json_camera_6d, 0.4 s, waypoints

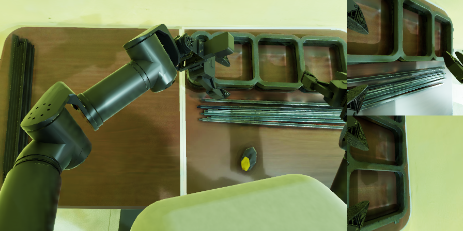R 439 -133 832, -3 -56 83, 100 3 6, 92. L 177 -107 859, 71 24 66, -5 96 -29, 92. Camera 846, 0 -29 -96
{"right": {"position": [0.439, -0.133, 0.832], "rotation": [0.054, -0.831, -0.554, 0.998, 0.026, 0.058], "gripper": 0.092}, "left": {"position": [0.177, -0.107, 0.859], "rotation": [0.703, -0.170, -0.691, -0.051, 0.957, -0.287], "gripper": 0.092}}

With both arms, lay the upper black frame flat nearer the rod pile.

{"right": {"position": [0.413, -0.135, 0.867], "rotation": [0.039, -0.880, -0.474, 0.999, 0.049, -0.010], "gripper": 0.092}, "left": {"position": [0.177, -0.107, 0.859], "rotation": [0.702, -0.172, -0.691, -0.050, 0.956, -0.288], "gripper": 0.092}}
